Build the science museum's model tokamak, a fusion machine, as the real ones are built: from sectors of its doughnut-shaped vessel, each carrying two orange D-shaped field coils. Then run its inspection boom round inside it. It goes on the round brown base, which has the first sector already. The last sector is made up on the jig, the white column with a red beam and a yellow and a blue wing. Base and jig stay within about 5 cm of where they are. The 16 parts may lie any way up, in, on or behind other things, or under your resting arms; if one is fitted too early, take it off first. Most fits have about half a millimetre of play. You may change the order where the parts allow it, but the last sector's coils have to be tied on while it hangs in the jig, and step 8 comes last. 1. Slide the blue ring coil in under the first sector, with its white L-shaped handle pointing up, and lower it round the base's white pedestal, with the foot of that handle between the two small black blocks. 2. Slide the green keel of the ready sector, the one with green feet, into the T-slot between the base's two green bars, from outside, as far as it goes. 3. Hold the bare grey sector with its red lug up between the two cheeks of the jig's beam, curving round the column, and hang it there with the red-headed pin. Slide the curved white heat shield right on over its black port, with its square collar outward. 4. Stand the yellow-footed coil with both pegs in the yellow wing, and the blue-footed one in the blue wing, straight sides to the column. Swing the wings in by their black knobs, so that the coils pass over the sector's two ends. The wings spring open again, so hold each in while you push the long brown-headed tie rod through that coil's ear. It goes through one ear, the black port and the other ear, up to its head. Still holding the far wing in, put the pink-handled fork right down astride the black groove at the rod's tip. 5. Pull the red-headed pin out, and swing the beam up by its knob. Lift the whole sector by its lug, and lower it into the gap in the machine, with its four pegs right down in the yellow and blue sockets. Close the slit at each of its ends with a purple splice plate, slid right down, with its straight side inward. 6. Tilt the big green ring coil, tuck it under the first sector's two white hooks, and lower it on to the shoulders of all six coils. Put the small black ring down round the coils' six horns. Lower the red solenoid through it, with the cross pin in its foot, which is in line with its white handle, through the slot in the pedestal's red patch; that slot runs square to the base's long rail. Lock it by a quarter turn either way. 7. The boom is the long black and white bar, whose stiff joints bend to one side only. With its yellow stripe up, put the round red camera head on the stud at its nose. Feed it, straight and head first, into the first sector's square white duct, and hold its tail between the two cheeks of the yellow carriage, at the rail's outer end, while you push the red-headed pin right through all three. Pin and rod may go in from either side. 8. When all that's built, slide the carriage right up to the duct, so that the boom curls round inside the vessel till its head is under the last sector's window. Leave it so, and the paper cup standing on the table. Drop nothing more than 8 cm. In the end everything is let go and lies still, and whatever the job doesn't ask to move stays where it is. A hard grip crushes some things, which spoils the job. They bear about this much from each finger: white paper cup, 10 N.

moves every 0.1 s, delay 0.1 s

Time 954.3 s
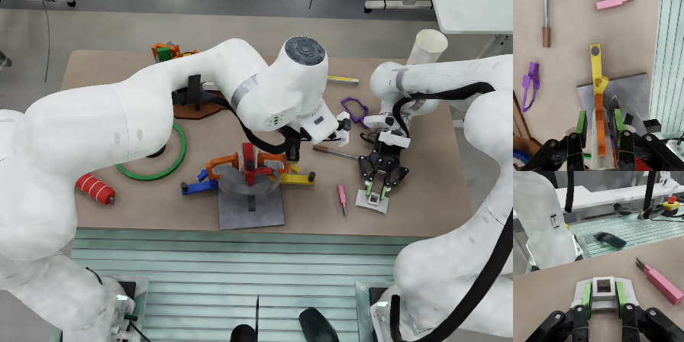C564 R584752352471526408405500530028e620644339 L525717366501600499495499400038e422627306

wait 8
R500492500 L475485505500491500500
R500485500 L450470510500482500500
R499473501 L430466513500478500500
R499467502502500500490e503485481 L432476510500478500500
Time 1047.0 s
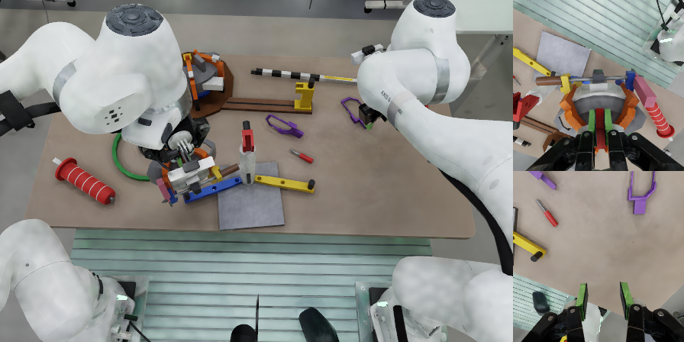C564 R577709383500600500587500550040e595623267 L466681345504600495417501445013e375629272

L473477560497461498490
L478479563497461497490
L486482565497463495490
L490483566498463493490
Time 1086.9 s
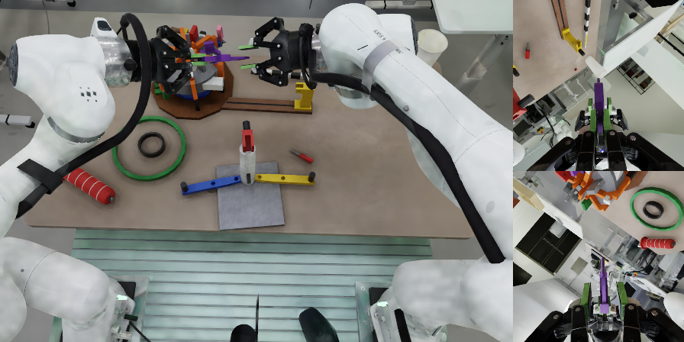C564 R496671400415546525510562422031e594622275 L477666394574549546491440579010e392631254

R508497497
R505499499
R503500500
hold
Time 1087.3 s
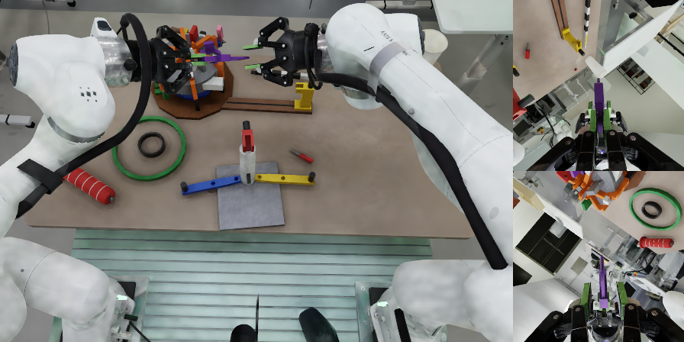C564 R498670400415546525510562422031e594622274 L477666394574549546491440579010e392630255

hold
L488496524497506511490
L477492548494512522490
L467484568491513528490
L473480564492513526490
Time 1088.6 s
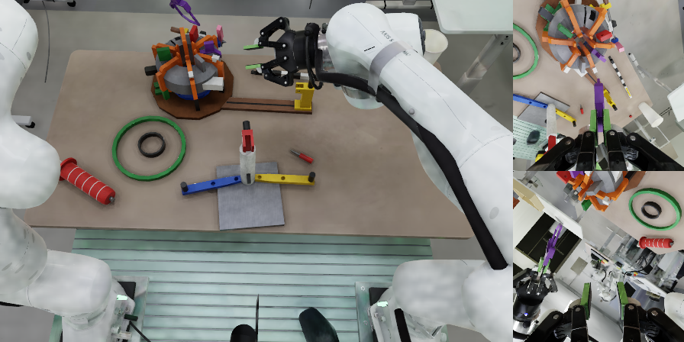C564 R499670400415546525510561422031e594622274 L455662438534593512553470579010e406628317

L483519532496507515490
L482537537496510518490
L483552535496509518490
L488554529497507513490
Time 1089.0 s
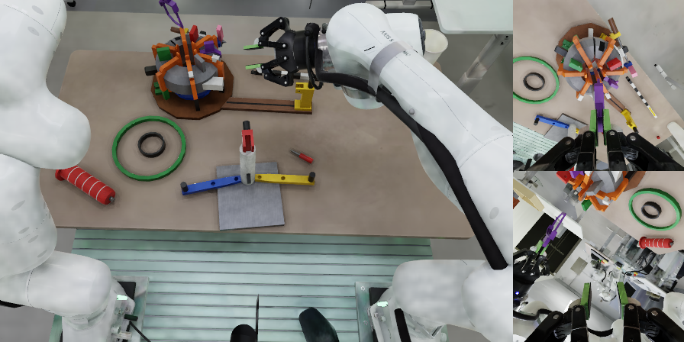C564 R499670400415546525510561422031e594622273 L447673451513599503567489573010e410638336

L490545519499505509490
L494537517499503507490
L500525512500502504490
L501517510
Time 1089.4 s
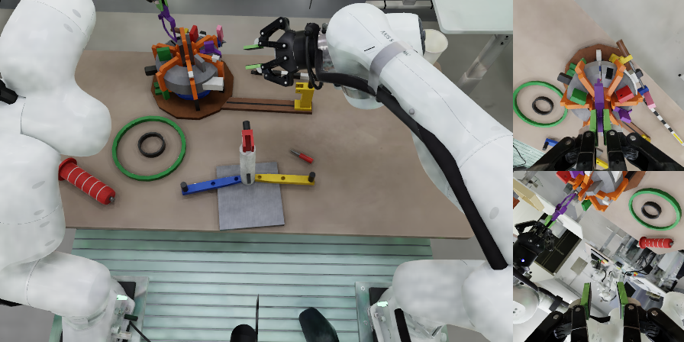C564 R499670400415546525510561422031e594622273 L444692459501600499572500569010e414646345

L500504504
hold
L501498499
L501499500
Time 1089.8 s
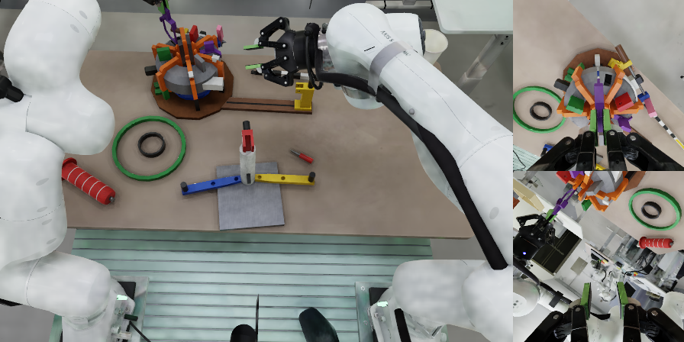C564 R499670400415546525510561422031e594622273 L444695461500600500573500569010e414648347

L502499500
hold
hold
hold
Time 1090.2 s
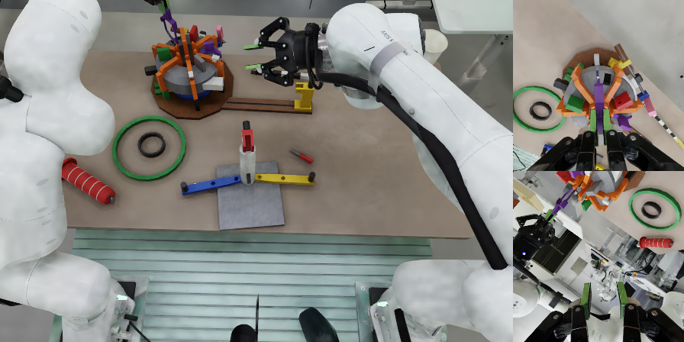C564 R499670400415546525510561422031e594622273 L444695461500600500573500569010e414648347

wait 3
L499502500
L498505501
L499507501
L500506500
L500505499
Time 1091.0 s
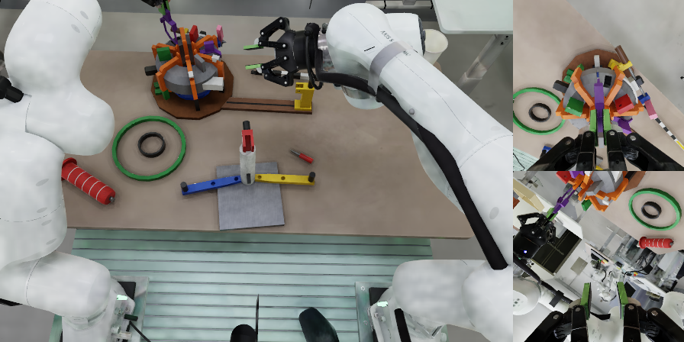C564 R499670400415546525510561422031e594622273 L444697461500600500573500569010e414648346

L500504499
L500505500
L500505500
L500504500
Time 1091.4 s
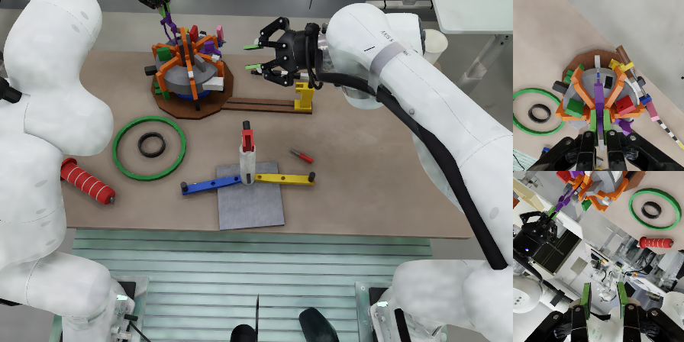C564 R499670400415546525510561422031e594622273 L444698461500600500573500569010e414647346

hold
hold
hold
L500507500
L500513500
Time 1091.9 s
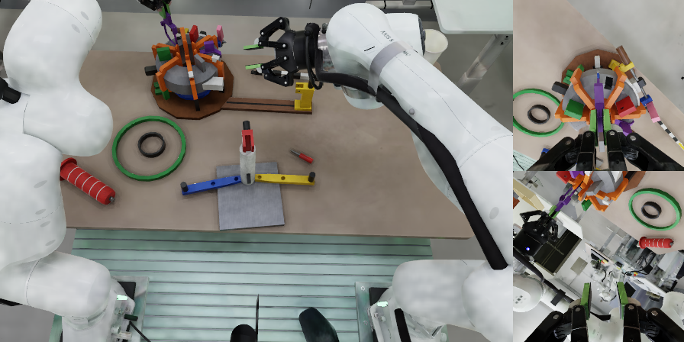C564 R499670400415546525510561422031e594622273 L444699461500600500573500569010e414647345

L500516500
L500508500
L500504500
L501505500
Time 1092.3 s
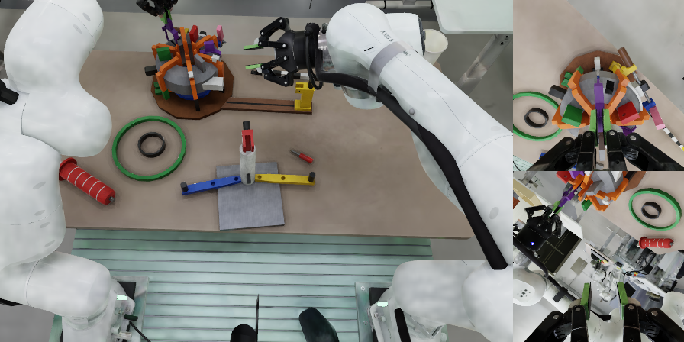C564 R499670400415546525510561422031e594622273 L443704461500600500573500569010e414646345

L501508500
L501508500
L500507500
L500507500
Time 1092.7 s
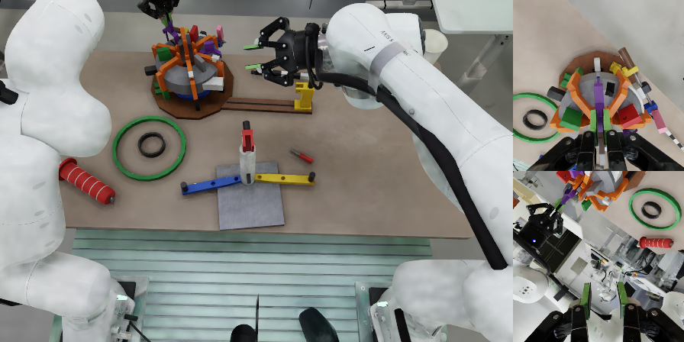C564 R499670400415546525510561422031e594622273 L443707461500600500573500569010e414646345

L500504499
hold
hold
hold
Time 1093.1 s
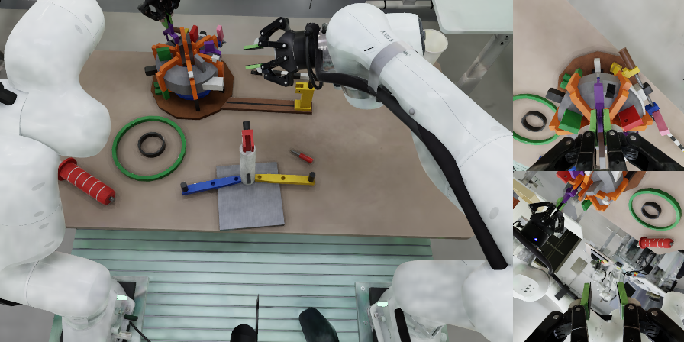C564 R499670400415546525510561422031e594622273 L443708461500600500573500569010e414645344

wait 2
L501503501
L501506501
L500507501
L500507500
L500506500
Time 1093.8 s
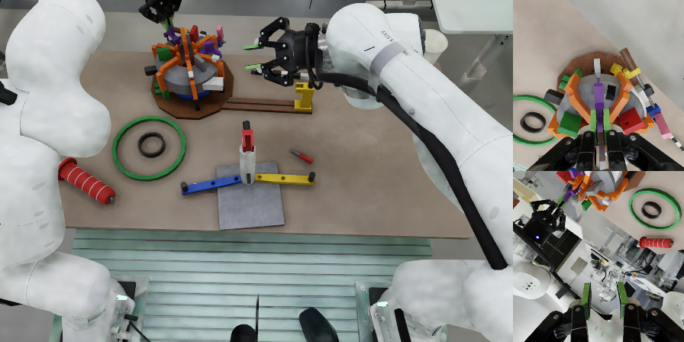C564 R499670400415546525510561422031e594622273 L443710461500600500573500569010e414646344

L501506499
L500505500
L500506500499500501490
L500506500
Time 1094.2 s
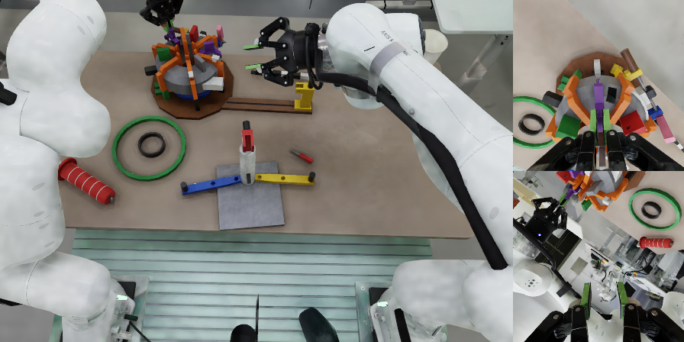C564 R499670400415546525510561422031e594622273 L443712461500600500573500569010e414646344

L501507500
L500506500
L499505500
L499506500
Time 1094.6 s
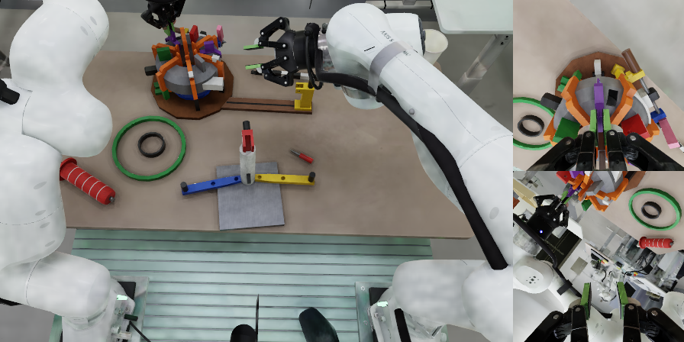C564 R499670400415546525510561422031e594622273 L444715461500600499573501568010e414646345

L500506500
L500505500
L500503500
hold
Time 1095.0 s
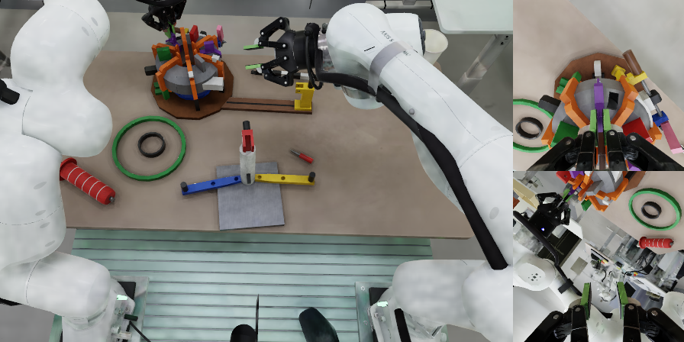C564 R499670400415546525510561422031e594622273 L444717461500600499573501568010e414646345

hold
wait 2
L500501500500500500526
L500500500499500500526
L500500500499500500525
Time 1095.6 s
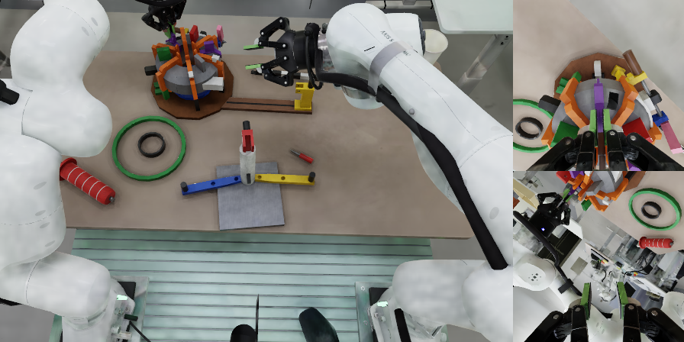C564 R499670400415546525510561422031e594622273 L444717461500600499573501569015e414646345

L500498501500500500516
L500498501500500500506
hold
hold
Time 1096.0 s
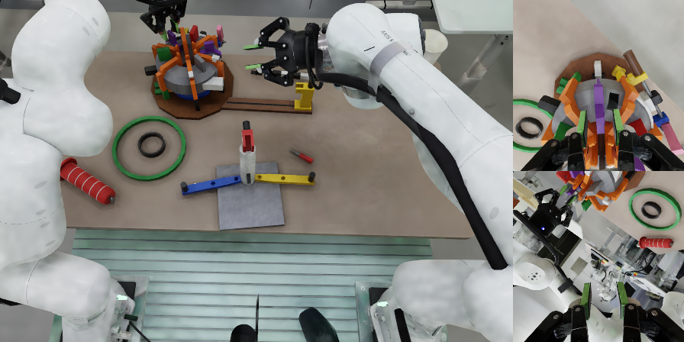C564 R499670400415546525510561422031e594622273 L444717461500600498573501569036e414647345

hold
hold
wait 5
L500489500
L500478500
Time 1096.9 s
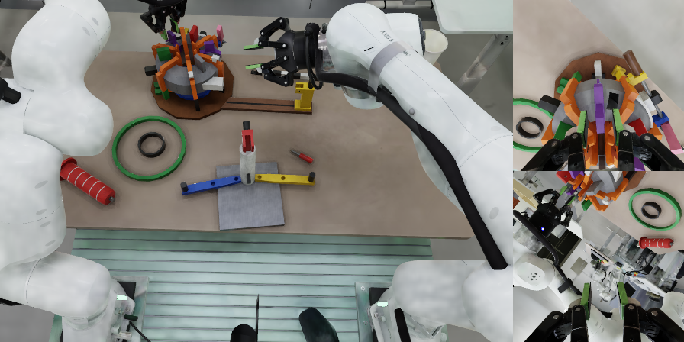C564 R499670400415546525510561422031e594622273 L444717461500600498573501569035e414646345

L501467491500504500500
L502465483500508500500
L503486462501517500500
L502502466500515500500
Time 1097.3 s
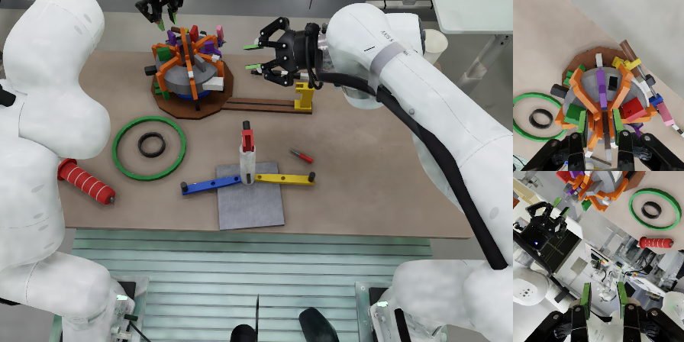C564 R499670400415546525510561422031e594622273 L444705457499600499579501561035e414643341

L502520452501519499500
L503524445501526499500
L504528429501529499500
L503532430502528499500
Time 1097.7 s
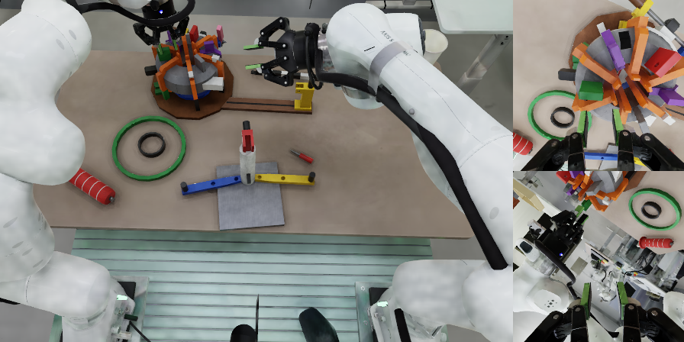C564 R499670400415546525510561422031e594622273 L446711436499600498595501532035e410631324

L504534436501527499500
L504535437501527499500
L504534436501527499500
L503534436501526498500
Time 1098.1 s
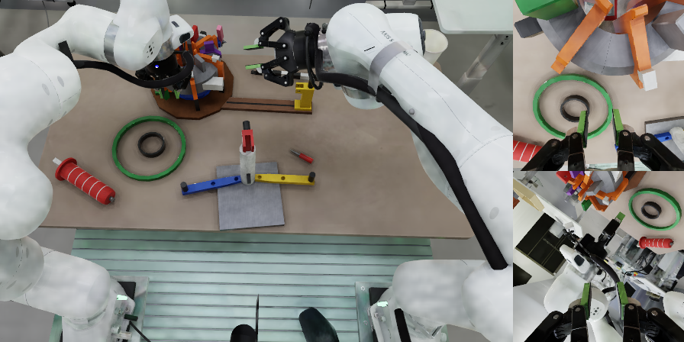C564 R499670400415546525510561422031e594622273 L447725410499600499600501491035e407624303

L504535437501527498500
L504530446501523499500
L503524454501519499500
L502515470501514499500
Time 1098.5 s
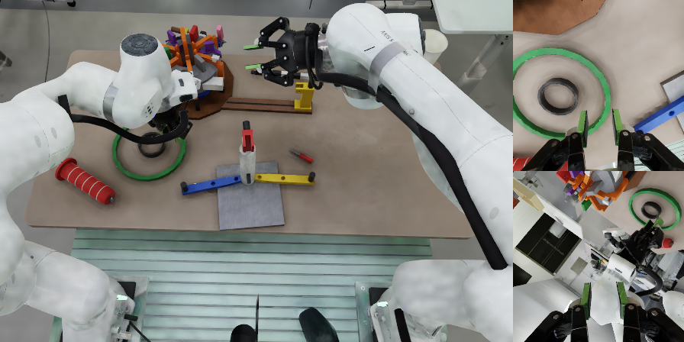C564 R499670400415546525510561422031e594622273 L449737386500600500590500456035e403622288

L501510480501509499500
L500505491501504500500
L500502496
hold
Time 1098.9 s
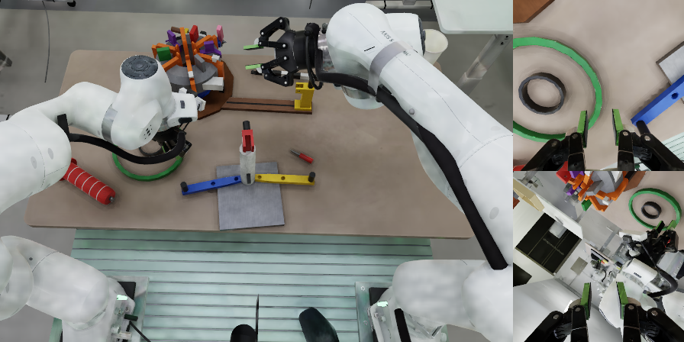C564 R499670400415546525510561422031e594622273 L449741379501600500584500446035e401623283

hold
hold
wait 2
L500512500
L500522500499500500500
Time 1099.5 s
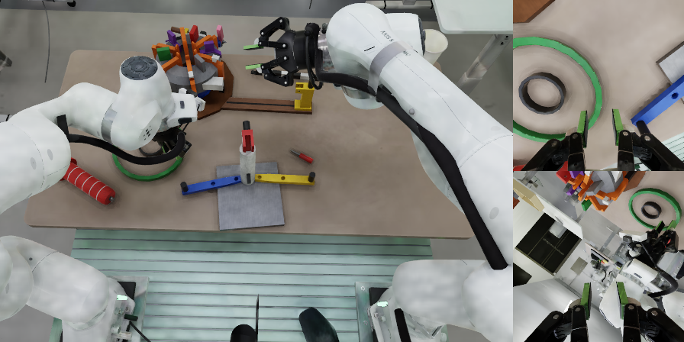C564 R499670400415546525510561422031e594622273 L449741379501600501584500446035e401623283

L500527500
L501515502
L501509501
L500509500
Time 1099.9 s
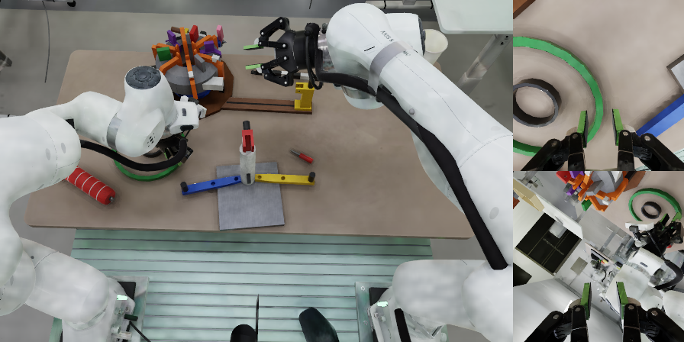C564 R499670400415546525510561422031e594622273 L449749379501600500584499446035e403622288

L500513500
L501511501
L501508501
L500505500
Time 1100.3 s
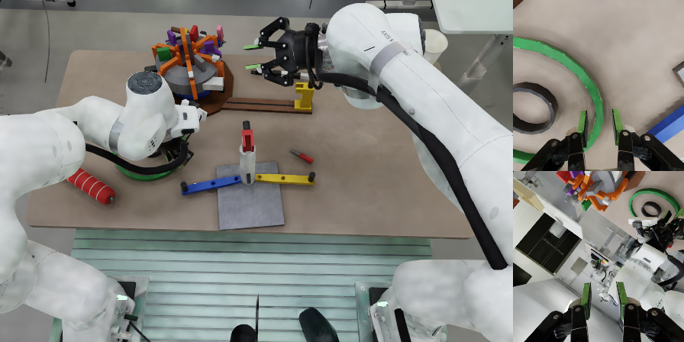C564 R499670400415546525510561422031e594622273 L449753378501600500584499446035e404622290

L500506500
L500506501
L501508501
L500506501
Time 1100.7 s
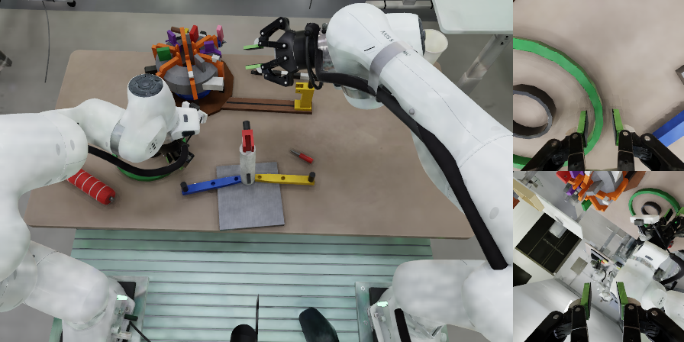C564 R499670400415546525510561422031e594622273 L449755378501600500584499446035e405623291

L500503501
hold
L500500501500500501464
L500500501500500501464
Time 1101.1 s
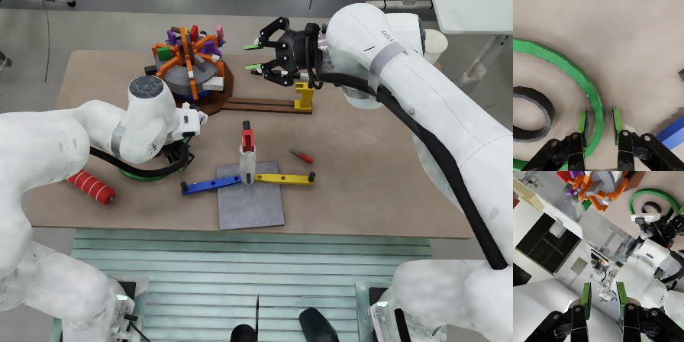C564 R499670400415546525510561422031e594622273 L449756378501600500584499446034e405623293

L500500500500500501467
L500500500500500500477
L500500500500500500487
L500500500500500500489
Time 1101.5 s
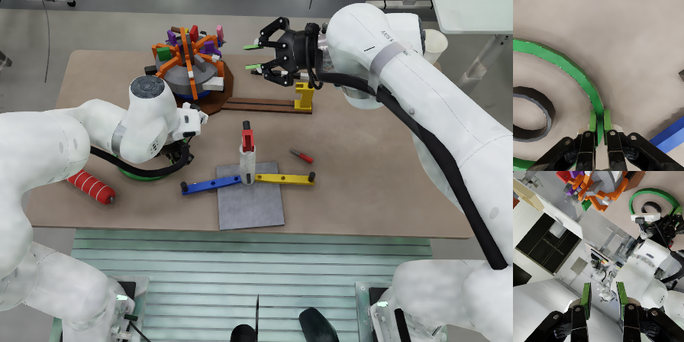C564 R499670400415546525510561422031e594622273 L449756378500600500584500446011e405623292

L500500500500500500489
L500500500500500500489
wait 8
L500492500
L500485500
L500471500
L500465500
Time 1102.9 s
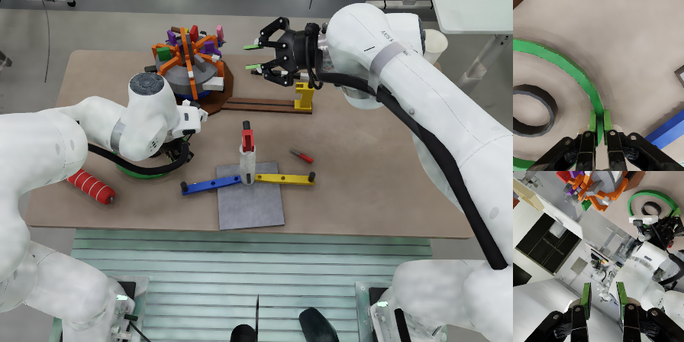C564 R499670400415546525510561422031e594622273 L449752379500600500584500446011e404623290

L500452504499504500490
L500444507499508500490
L500435513499512501490
L500435517500516501490
